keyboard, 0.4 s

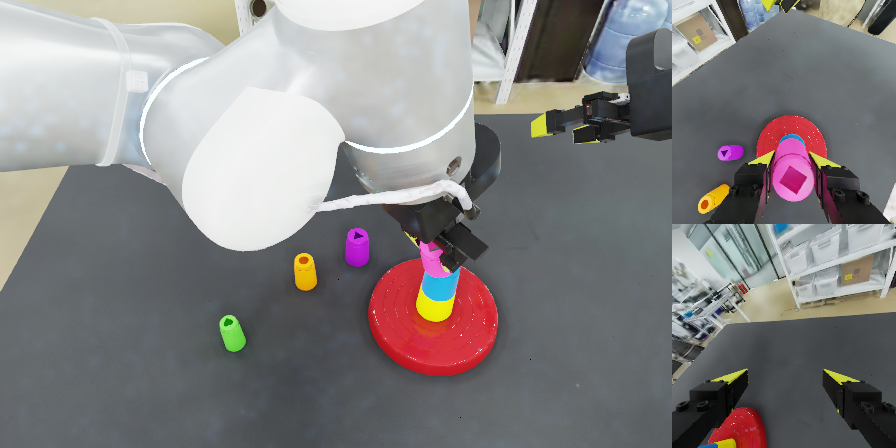R 289 403 513, -52 66 53, 85 40 34, 85. L 104 431 340, 26 94 21, 62 0 -78, 37. Camera 592, -2 75 66, 100 2 0

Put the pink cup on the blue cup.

L> d8 f1 w7 x14
